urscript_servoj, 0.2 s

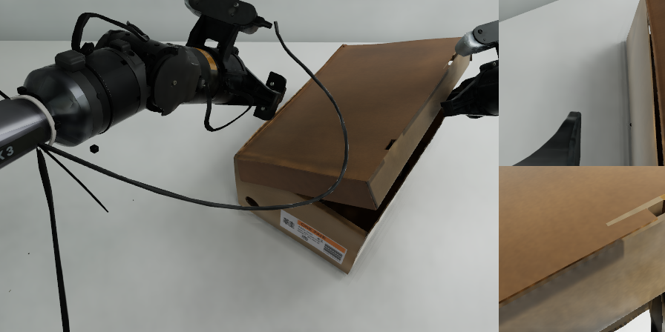R joints -7 104 -77 43 35 -60, 488 -276 157, 60 26 -76, 41 -91 0, 0. L joints -34 103 -84 -2 20 3, 464 26 207, 67 -41 -62, -52 -85 1, 89. Camera 34 32 581, 61 -2 -79, 0 -100 2
servoj([-0.1168, 1.8083, -1.3422, 0.7511, 0.6179, -1.0492]) # right
rq_move(255) # right
servoj([-0.5923, 1.7996, -1.4681, -0.0345, 0.3530, 0.0473]) # left
rq_move(29) # left

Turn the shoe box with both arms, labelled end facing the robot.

servoj([-0.1873, 1.7810, -1.2730, 0.7910, 0.6457, -1.1459]) # right
servoj([-0.5955, 1.9022, -1.6524, -0.1084, 0.5642, 0.1173]) # left
rq_move(37) # left
